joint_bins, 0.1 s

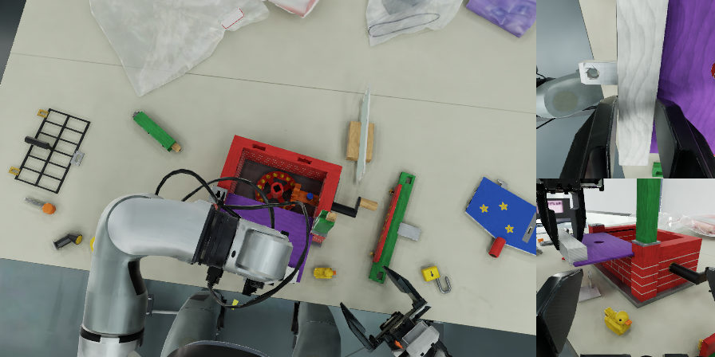R joints 23 -26 -13 -5 42 -26 71, 175 -164 97, 64 76 13, 76 -65 2, 82. L joints -115 25 -84 -12 84 -82 9, 183 -5 91, -2 0 -100, 99 -12 -2, 22. Camera 141 -16 837, 24 4 -97, 17 -98 0

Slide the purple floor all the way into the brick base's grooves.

128 128 128 128 128 128 128 255 127 128 126 129 135 130 136 0
